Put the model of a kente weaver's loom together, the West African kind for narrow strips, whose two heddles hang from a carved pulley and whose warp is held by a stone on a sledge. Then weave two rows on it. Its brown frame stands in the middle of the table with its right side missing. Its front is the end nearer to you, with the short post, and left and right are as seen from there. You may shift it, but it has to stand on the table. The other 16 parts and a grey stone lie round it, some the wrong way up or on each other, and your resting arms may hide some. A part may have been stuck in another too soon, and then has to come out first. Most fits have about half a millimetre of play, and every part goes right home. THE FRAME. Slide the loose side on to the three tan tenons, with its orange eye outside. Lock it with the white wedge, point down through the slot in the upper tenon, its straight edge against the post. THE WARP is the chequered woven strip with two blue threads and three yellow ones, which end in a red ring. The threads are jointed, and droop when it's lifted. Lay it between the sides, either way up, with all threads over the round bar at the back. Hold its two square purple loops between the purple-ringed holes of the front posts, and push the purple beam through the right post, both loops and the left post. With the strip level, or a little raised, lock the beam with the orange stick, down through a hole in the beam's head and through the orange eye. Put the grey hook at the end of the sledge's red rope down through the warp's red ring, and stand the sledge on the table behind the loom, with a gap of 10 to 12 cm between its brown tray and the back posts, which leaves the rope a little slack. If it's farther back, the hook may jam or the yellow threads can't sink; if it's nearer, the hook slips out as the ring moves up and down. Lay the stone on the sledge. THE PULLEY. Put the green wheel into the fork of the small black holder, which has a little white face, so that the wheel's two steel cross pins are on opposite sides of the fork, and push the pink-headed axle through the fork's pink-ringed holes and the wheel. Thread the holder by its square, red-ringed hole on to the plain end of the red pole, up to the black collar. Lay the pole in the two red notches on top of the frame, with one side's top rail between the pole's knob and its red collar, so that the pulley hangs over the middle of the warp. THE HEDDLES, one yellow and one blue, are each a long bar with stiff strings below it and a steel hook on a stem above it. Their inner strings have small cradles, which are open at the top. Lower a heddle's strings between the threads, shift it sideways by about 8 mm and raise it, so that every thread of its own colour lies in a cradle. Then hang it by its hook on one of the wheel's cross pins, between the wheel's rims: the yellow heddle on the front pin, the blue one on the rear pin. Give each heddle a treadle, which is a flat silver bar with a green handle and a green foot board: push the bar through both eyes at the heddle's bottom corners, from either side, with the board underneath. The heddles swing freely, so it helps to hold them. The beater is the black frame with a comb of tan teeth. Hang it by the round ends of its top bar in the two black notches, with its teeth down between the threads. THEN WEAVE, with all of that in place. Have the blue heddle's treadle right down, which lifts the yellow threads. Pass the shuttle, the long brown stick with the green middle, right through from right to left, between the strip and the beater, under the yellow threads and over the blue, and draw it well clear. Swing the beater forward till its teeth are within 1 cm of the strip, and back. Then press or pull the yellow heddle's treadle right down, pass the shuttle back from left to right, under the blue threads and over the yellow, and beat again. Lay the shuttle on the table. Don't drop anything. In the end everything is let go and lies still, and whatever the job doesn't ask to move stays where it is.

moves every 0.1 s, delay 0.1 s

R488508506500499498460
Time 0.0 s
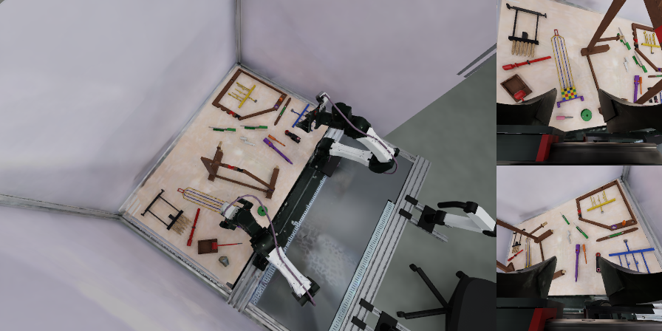C574 R563757383421539548561535571089 L481770279437551559556477580089

R477515511501498496460
R466522517501498494465
R470514515503498497491
R468508518505498499495
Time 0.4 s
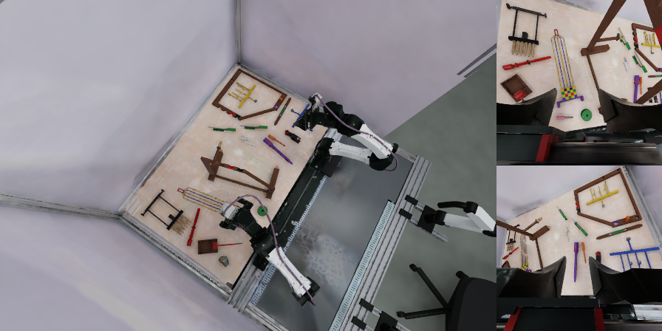C574 R558765385424547545562533571045 L481770279437551559556477580089

R467503520507498501500
R462506522507498500500
R468506518506498499500
R467507517507498500500
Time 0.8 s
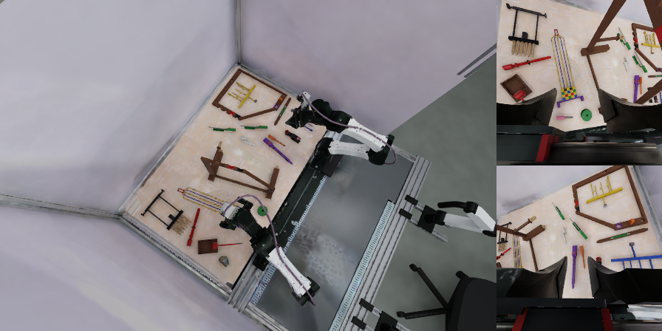C574 R549771390426552543563530572043 L481770279437551559556477580089

R466504518507498501500
R462506521508497501500
R468503518507498501500
R467505518507497500500
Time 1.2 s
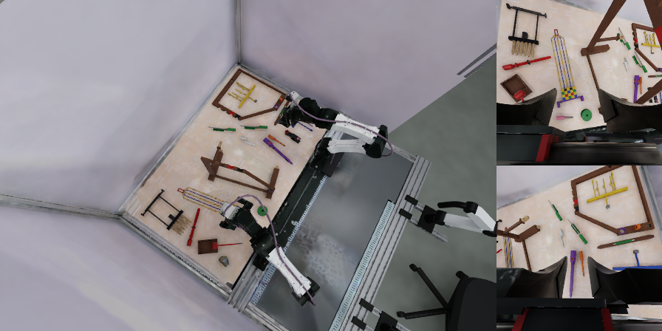C574 R540777394428555542563526573043 L481770279437551559556477580089

R466503518507497500500
R460504521508497500500
R466500518507497501500
R463493519508497503500
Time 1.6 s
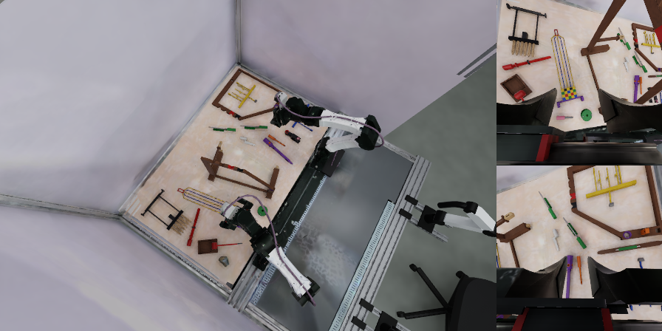C574 R532787398432562540563521575043 L481770279437551559556477580089

R460489521509497504500
R454493524509497503500
R462494520508497502500
R463495519507497502500
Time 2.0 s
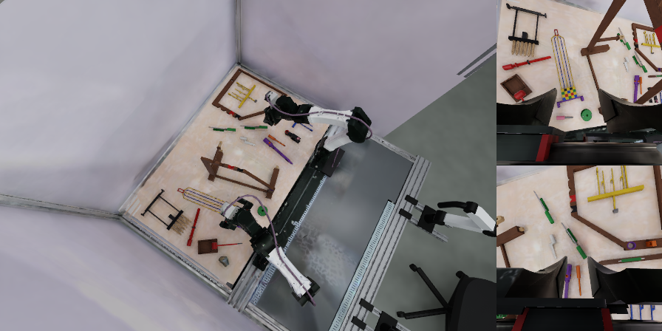C574 R522792403434564539562517577043 L481770279437551559556477580089

R461494520508497502500
R454497523508497501500
R462497518507497501500
R463498518507497501500
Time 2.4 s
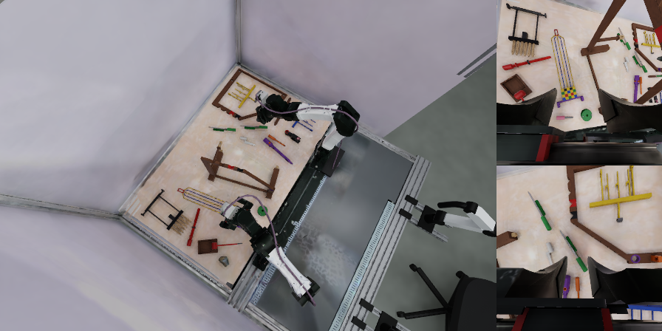C574 R513798408436566538561514578043 L481770279437551559556477580089

R462497519507497501500
R455500522507497500500
R463499518506497500500
R464501517506497499500
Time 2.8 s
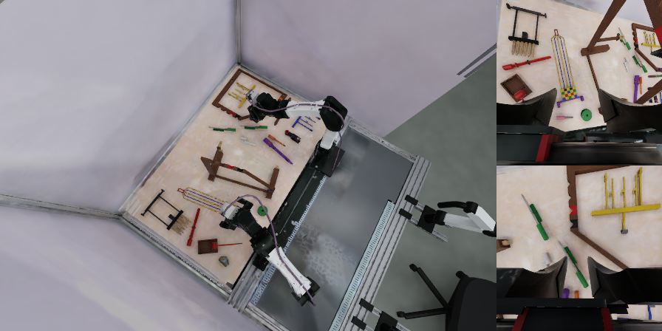C574 R504803413438569537559510580043 L481770279437551559556477580089

R464501517506497499500
R458503520506496499500
R467504515505497498500
R473505511505497497500
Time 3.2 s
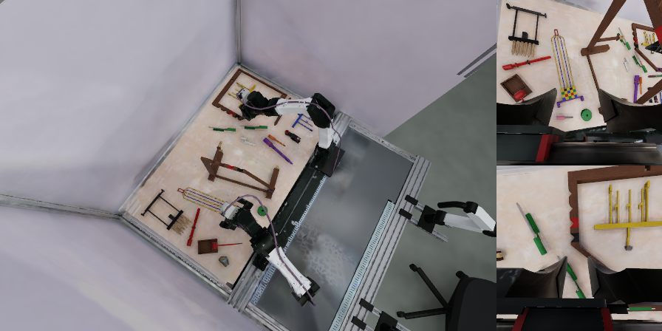C574 R493807418438569538558507581043 L481770279437551559556477580089

R477502509504497497500
R477499509504497498500
R480499508504498498500
R484499506504498497500
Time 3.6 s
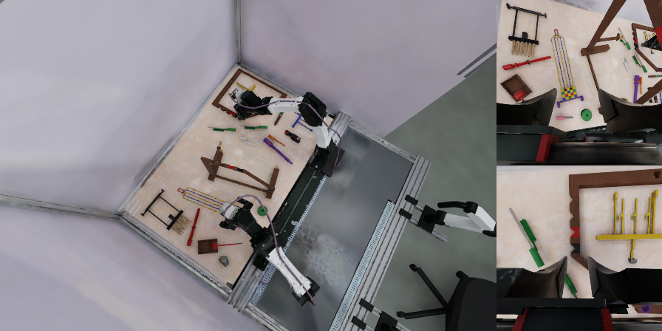C574 R487811421440571537556504583043 L481770279437551559556477580089

R486497505503498498500
R487496504503498498500
R488496504503498499500
R488496504503498499500
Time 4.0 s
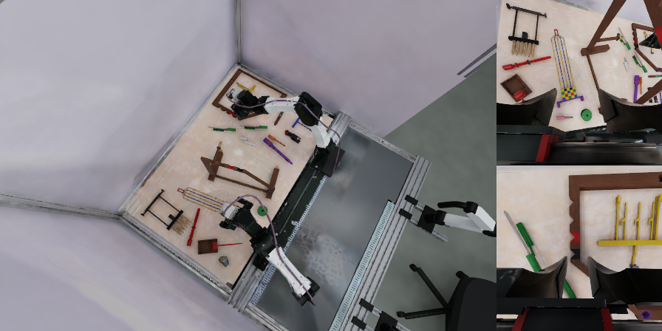C574 R484813423441572537556503583043 L481770279437551559556477580089

R488497504503498499500
R489495503503499499500
R491493501503499500500
R493491501503499500500
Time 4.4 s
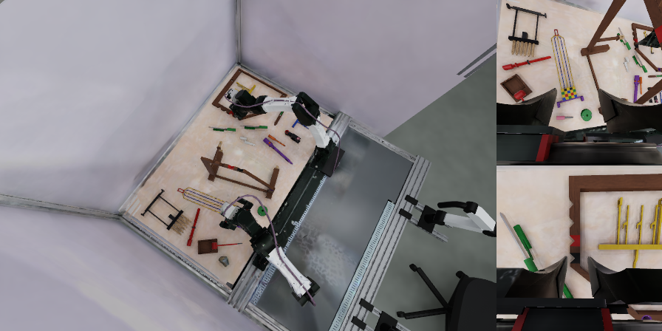C574 R482815424442573537555502583043 L481770279437551559556477580089

R494490500503499500500
R494490500503499500500
R494490500503499501500
R494491500503499501500
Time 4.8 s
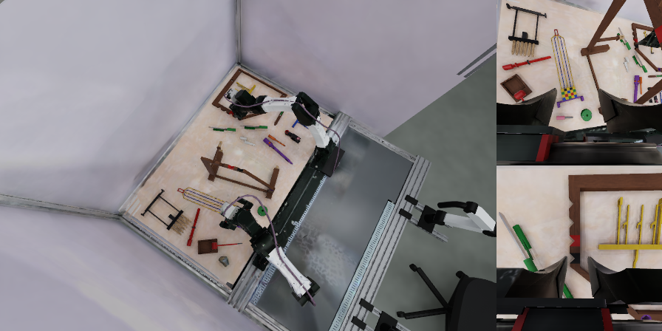C574 R482815424443573536555502583043 L481770279437551559556477580089

R493490500503499501500
R493491500503499501500
R494491500503499501500
R494491500503499501500
R493491500503499501500
R493491500503499501500
R494491500503499501500
R494491500503499501500
R493491500503499501500
R493491500503499501500
R493491500503499501500
R494491500503499501500
R494491500503499501500
R494491500503499501500
R495491501503499501500
R495492502503499501500
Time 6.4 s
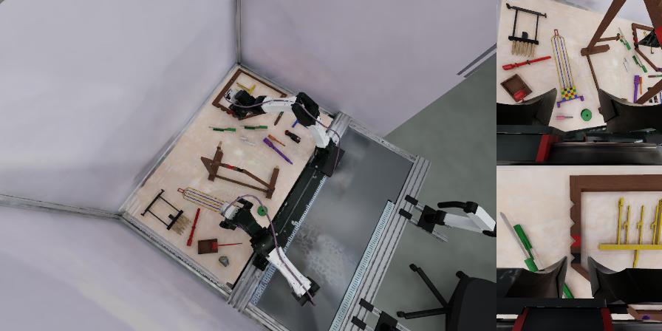C574 R482815423443573537555501584043 L481770279437551559556477580089

R495491502503499501500
R495491502
R495491501
R492498503503500502500
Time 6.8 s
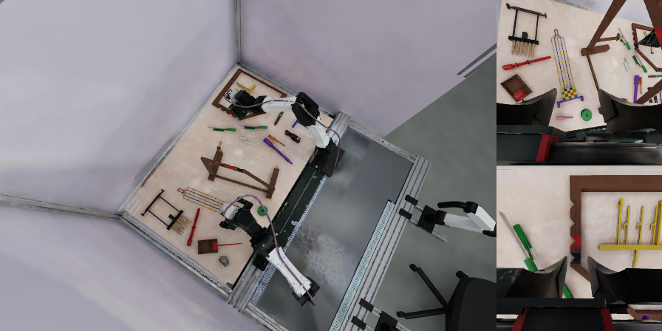C574 R482815423443573537554501584043 L481770279437551559556477580089

R490504503503500502500
R488508504503500502500
R488505504503499502500
R488501504503499503500
R486496505504499504500
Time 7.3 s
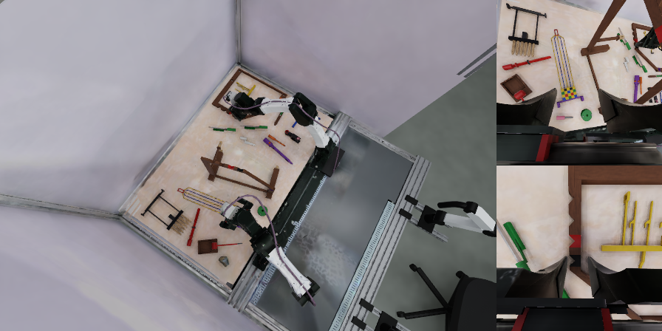C574 R482820423444575536554500584043 L481770279437551559556477580089

R485494506504499505500
R485496505504499505500
R486498505503499504500
R486499505503499504500
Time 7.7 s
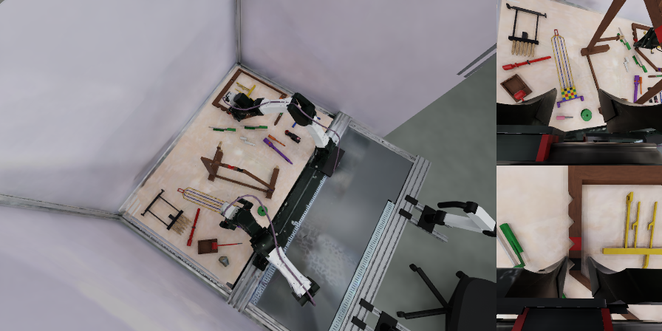C574 R481822424443574537554500584043 L481770279437551559556477580089

R488499504503499503500
R491499502502499503500
R494499501
R495499500
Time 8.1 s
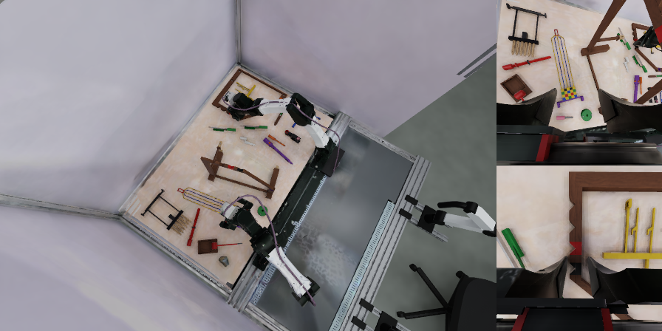C574 R479822425442572538554500584043 L481770279437551559556477580089

R495499500
R495499500
R495499500
R495499500
R495499500
R495499500
R496499500
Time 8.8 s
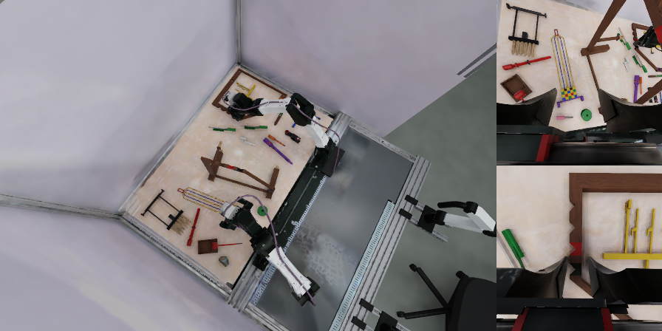C574 R478822425441572538554500584043 L481770279437551559556477580089

R497499499
R497499499
R498499499
R498499499
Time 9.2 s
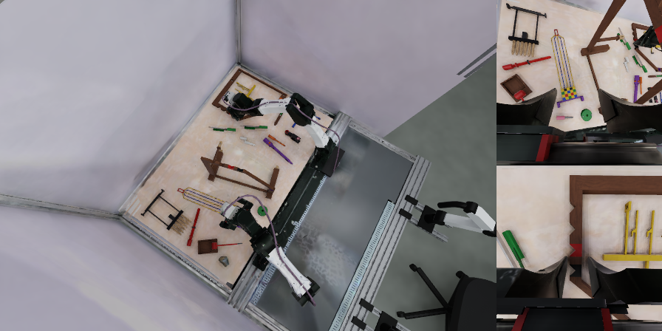C574 R478822425441571538554500584043 L481770279437551559556477580089

R498499499
R498499499
R498499499
R498499499
R498499499
R498499499
R498499499
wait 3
R501499499500501500460
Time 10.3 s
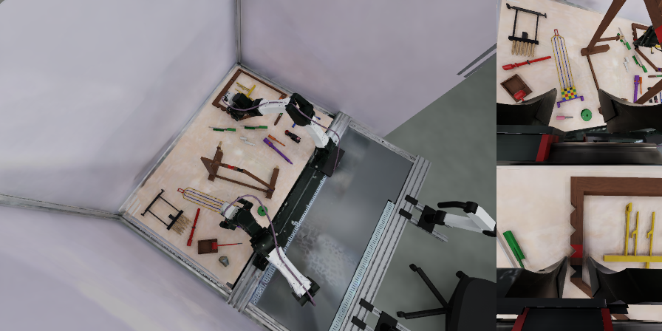C574 R477822425440571538554500584043 L481770279437551559556477580089

R501499500500501500460
R501500500500501500470
R501500500500501499475
R501500500500501499475
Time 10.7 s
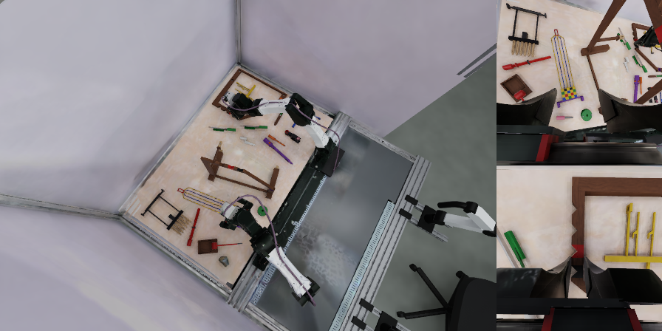C574 R477822425440571538554500584025 L481770279437551559556477580089

R501500500500501500475
hold
hold
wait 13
R502489500
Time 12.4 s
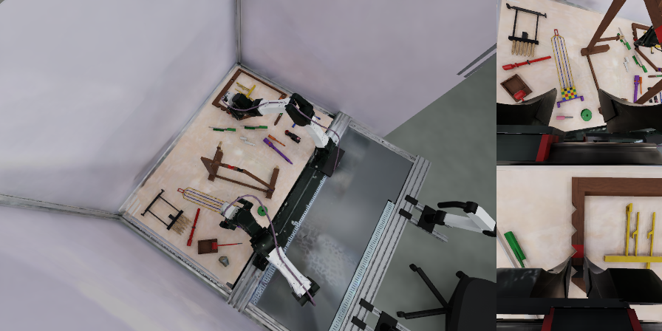C574 R477822425440570538554500584025 L481770279437551559556477580089

R502478500
R502468500
R502457500
R501447500
R500439502
R497442504502499503490
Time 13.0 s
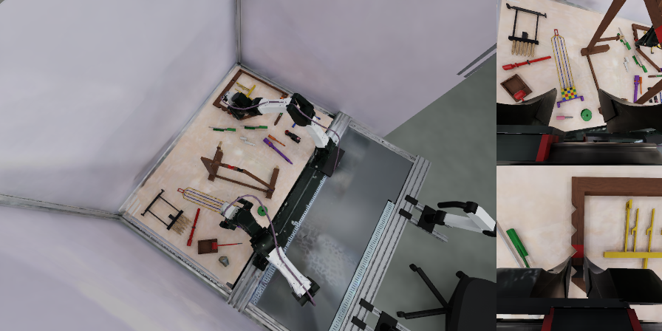C574 R479819424444574537554500584025 L481770279437551559556477580089

R495448506504499505490
R494456506504499505490
R494462506504499505490
R493463506504499506490
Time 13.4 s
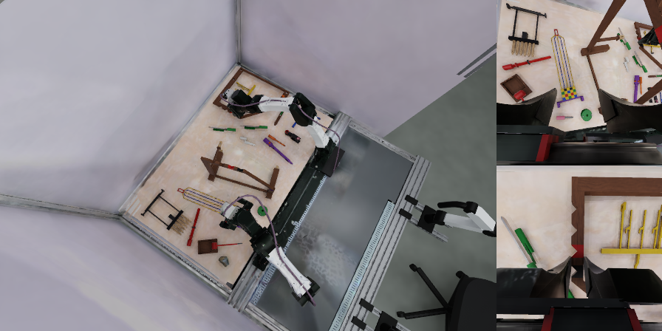C574 R479815423445575536555500584025 L481770279437551559556477580089

R492461507505499507490
R491461508505499507490
R491461508505499507490
R491461508505499507490
R491460508505499507490
R491461508505499507490
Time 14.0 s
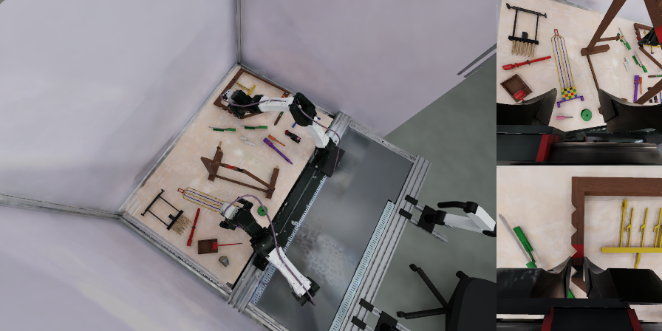C574 R480815423446576536555500584025 L481770279437551559556477580089

R491463507505499507490
R492467507504499506490
R493470506504499505490
R493471507504499505490
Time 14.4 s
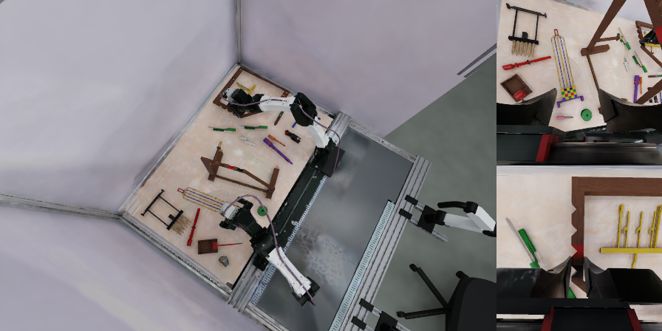C574 R479813423444575536555500584025 L481770279437551559556477580089

R494472506504499505490
R494473506504499505490
R494473506504499505490
R494473506504499505490
R494473506504499505490
R494473506504499505490
R494474506504499504490
R495479505503499503490
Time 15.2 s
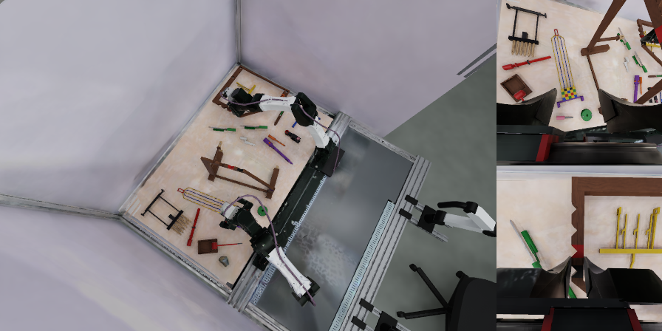C574 R478810424443573537555500584025 L481770279437551559556477580089

R497489504
hold
R503506500
R503506500
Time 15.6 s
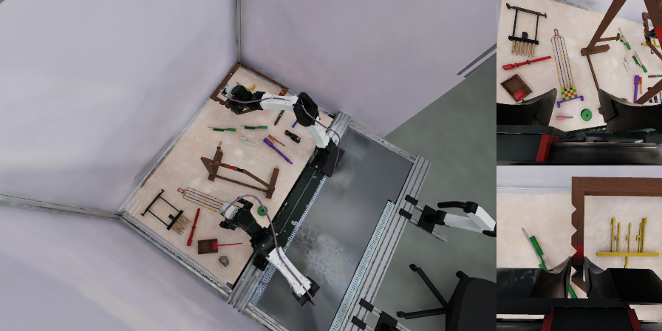C574 R477804425440570538554500584025 L481770279437551559556477580089

R502505501
R502505501
R502505501
R502505501
R502505501
R502505501
R502505501
R502505501
R502505501
R502505501
R502504501
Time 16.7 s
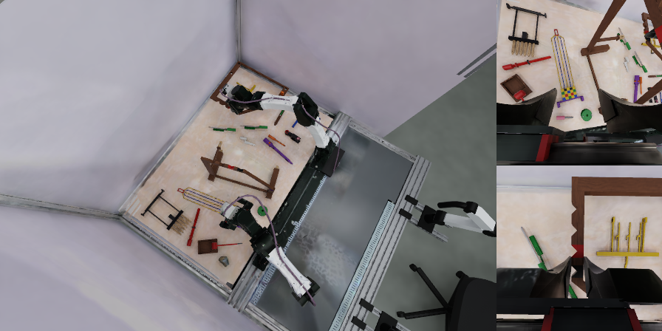C574 R477805425440571538554500584025 L481770279437551559556477580089

R501504501
R501504501
R501504501
R501503501
R500504501
R500504501
R500504501
R500504501
R500504501
R500503501
R500503501
R500503501
R500503501
R500503501
R500503501
R501504501
R501504501
R501504501
R501504501 L502503506500507504491
R501504501 L504506512499513508491
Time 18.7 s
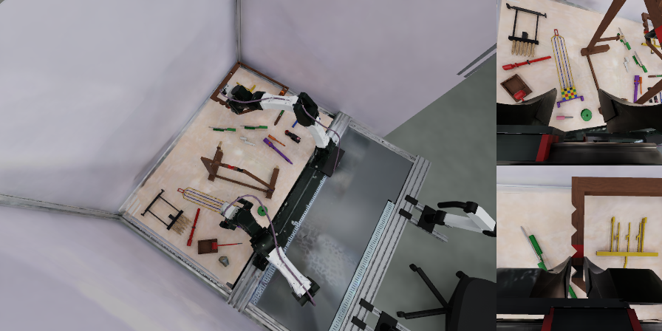C574 R477804425440571538554500584025 L481770279437551559556477580088

R501504501 L505509517499519512494
R501504501 L506508521499523515500
R501504500 L506504524500525517500
R501504500 L506501526501527519500
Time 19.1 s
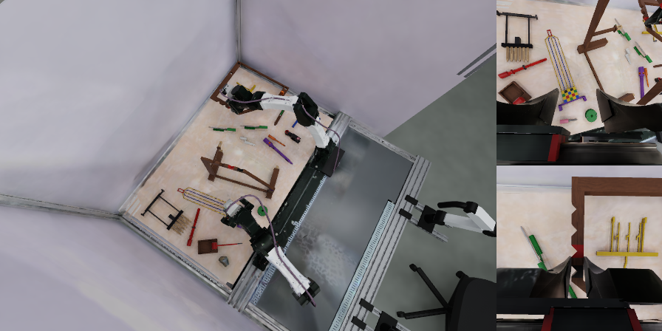C574 R477804425440571538554500584025 L482775281442550564566482573080

R501504500 L506500527501527519500
R501504501 L507500527501528519500
R501504500 L507500526502527519500
R501504500 L507501526501528519500
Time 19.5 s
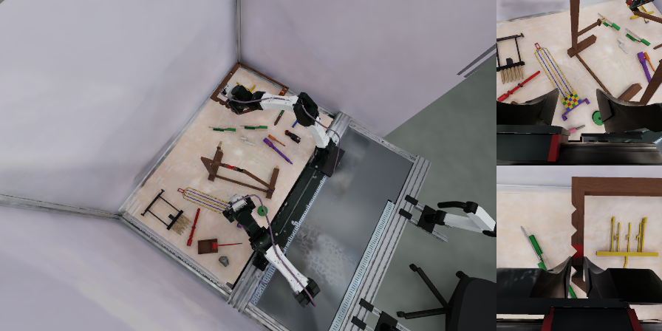C574 R477804425440571538554500584025 L484778287453543577584495554080

R500504500 L507503526501528519500
R501504500 L507503526501528519500
R501504500 L507503525502527519500
R500504500 L507503524502527519500
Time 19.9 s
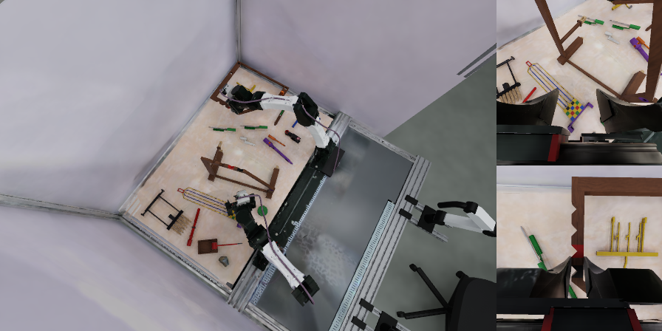C574 R477804425440571538554500584025 L486782293468539586595507532080

R501504500 L508502523502527519500
R501504500 L507502523502527519500
R501504500 L508503522502527519500
R501504500 L509504522502527519500
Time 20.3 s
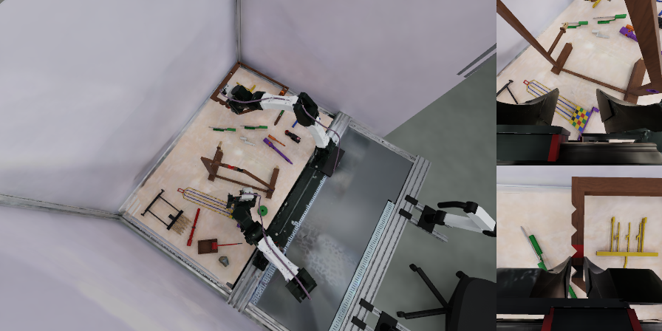C574 R477804425440571538554500584025 L488785300484537591597521509080

R500504500 L509503520503526518500
R500504500 L509502518503524517500
R500504500 L508498516504521515500
R500504500 L506495512504516512500
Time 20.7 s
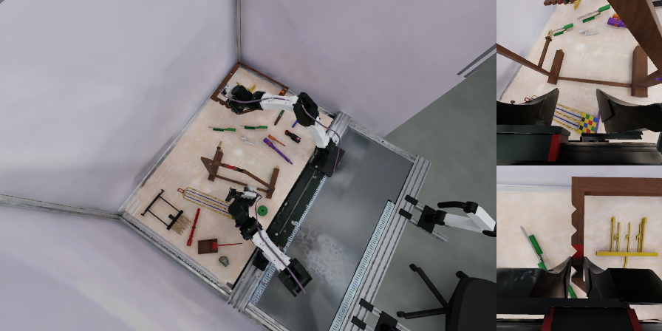C574 R477804425440571538554500584025 L490789304499538592594532487080

R501504500 L506493511504514510500
R500504500 L505492511504513509500
R500504500 L505493513504514509500
R500503500 L505493514503514509500
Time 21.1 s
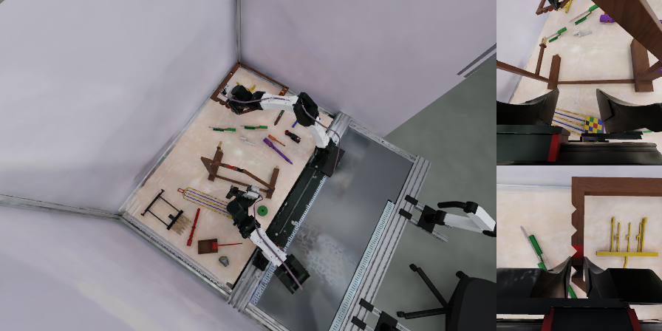C574 R477805425441571538554500584025 L491791306507539592589538477080

R500503500 L504490513504513509500
R500503500 L503487510505510507500
R500502499 L504488508504508505500
R500502500 L504488507504506503500
